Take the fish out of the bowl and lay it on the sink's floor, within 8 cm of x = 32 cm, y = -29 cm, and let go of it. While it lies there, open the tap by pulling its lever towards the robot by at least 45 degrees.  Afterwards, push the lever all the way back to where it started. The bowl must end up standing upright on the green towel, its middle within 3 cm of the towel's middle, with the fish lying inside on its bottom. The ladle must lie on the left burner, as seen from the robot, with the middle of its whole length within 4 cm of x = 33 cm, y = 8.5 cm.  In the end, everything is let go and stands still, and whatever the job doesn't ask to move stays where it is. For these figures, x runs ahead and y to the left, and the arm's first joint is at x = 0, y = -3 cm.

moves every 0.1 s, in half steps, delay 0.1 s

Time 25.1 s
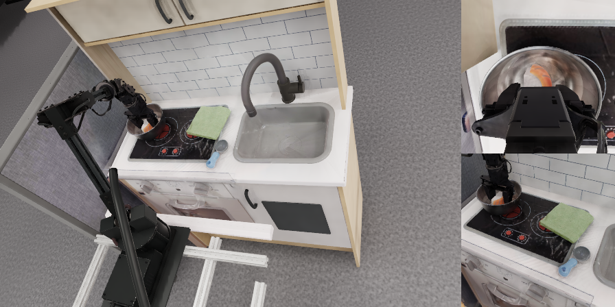C550 R368668421497600499403498523042

R545420494506502518494
R574446492506504518493
R591474490509504514495
R576502489504508509500
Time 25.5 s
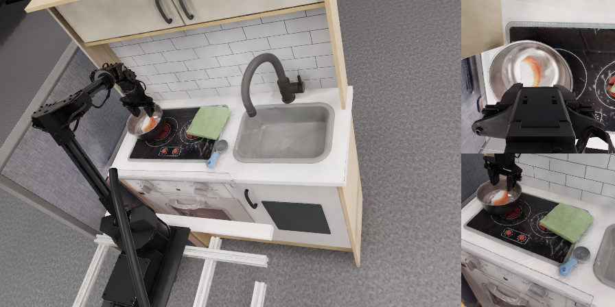C550 R375656420484599502403484520035

R551520491501508504500
R526514496
R513506499
R510500500
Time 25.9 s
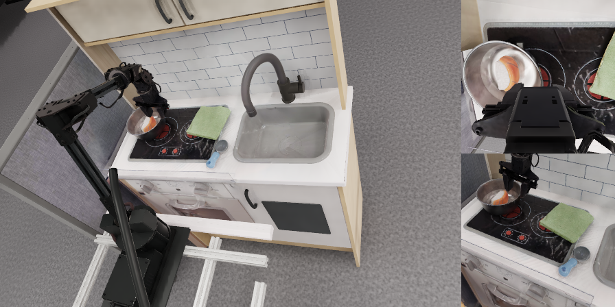C550 R383658418481598504405481523033

R508498500
R510498500
R510498502
R508500502
R504498501
hold
